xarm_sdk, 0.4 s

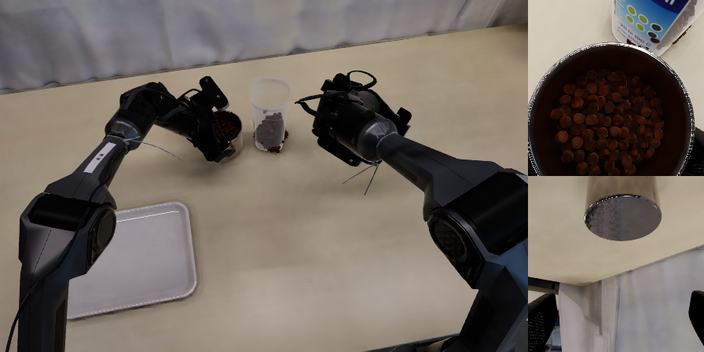R 446 -279 170, 52 -54 -66, 72 69 1, 99. L 500 14 49, 19 -48 -85, -93 -37 0, 79. Camera -2 -4 819, 45 -7 -89, -15 -99 0
right.set_servo_cartesian([445.7, -278.6, 169.8, 179.2, 48.6, 133.0])
right.set_gripper_position(846)
left.set_servo_cartesian([499.7, 14.3, 49.4, 179.7, -31.3, -68.1])
left.set_gripper_position(676)

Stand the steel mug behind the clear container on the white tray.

right.set_servo_cartesian([445.7, -278.7, 169.8, 179.2, 48.6, 133.0])
right.set_gripper_position(850)
left.set_servo_cartesian([499.7, 12.1, 51.6, 180.3, -31.5, -68.4])
left.set_gripper_position(508)
